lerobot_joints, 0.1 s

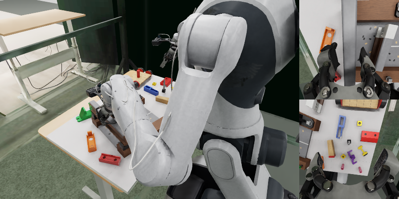R joints -77 -43 73 -129 -55 31 86, 375 -245 200, 45 6 -89, 14 -99 0, 121. L joints 83 -52 -68 -116 56 16 -65, 395 231 120, 48 -13 -87, -26 -97 0, 47. Camera -114 660 698, 44 -67 -60, -83 -55 0
{"right_j1.pos": -77.0, "right_j2.pos": -43.5, "right_j3.pos": 73.4, "right_j4.pos": -129.5, "right_j5.pos": -54.5, "right_j6.pos": 30.9, "right_j7.pos": 86.4, "right_grip.pos": 100, "left_j1.pos": 82.9, "left_j2.pos": -51.6, "left_j3.pos": -68.0, "left_j4.pos": -115.6, "left_j5.pos": 55.8, "left_j6.pos": 16.3, "left_j7.pos": -64.8, "left_grip.pos": 39}

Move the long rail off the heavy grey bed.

{"right_j1.pos": -77.0, "right_j2.pos": -43.5, "right_j3.pos": 73.4, "right_j4.pos": -129.5, "right_j5.pos": -54.5, "right_j6.pos": 30.9, "right_j7.pos": 86.4, "right_grip.pos": 100, "left_j1.pos": 82.2, "left_j2.pos": -52.2, "left_j3.pos": -67.4, "left_j4.pos": -114.2, "left_j5.pos": 56.1, "left_j6.pos": 15.8, "left_j7.pos": -64.1, "left_grip.pos": 38}
